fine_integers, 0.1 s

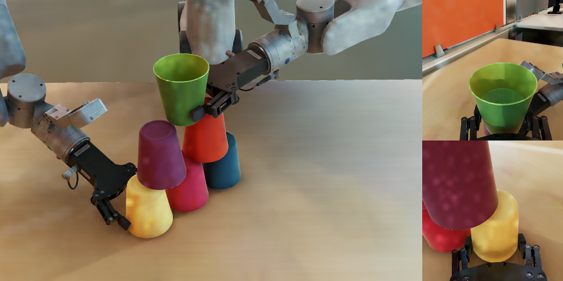R 505 -134 20, 52 73 -43, 81 -58 0, 67. L 461 -48 195, 55 -81 -17, -83 -56 0, 61. Camera 985 -29 556, -77 2 -64, 3 100 0
50533,-13369,2044,-20565,-10619,-12918,6729,46066,-4794,19516,17982,-9506,15078,6130

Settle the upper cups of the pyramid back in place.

50569,-13362,2040,-20591,-10591,-12946,7040,46068,-4785,19512,18005,-9508,15081,5046
